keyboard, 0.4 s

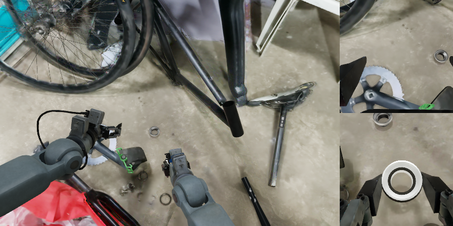R 8 1119 393, -17 78 60, 97 1 25, 49. L -219 976 492, 22 67 71, 96 0 -30, 101. Camera 1196, 0 88 47, 100 0 0

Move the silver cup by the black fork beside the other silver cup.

R> a7 f11 w103 i2 e4 x44
